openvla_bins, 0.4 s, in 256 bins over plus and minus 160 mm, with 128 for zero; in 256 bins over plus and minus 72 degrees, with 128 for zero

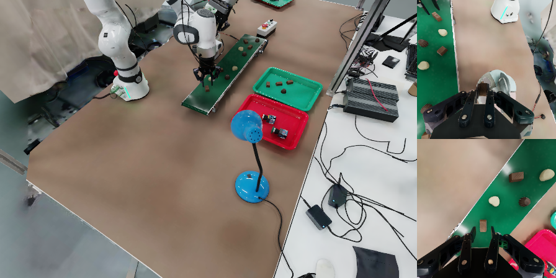R -6 -293 1136, 2 59 81, 99 -14 7, 43. L 38 -638 1299, -37 65 66, -74 -64 21, 20. Camera 861, -2 -58 -81

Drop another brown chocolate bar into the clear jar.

128 128 128 128 128 128 122 124 128 132 128 128 128 0
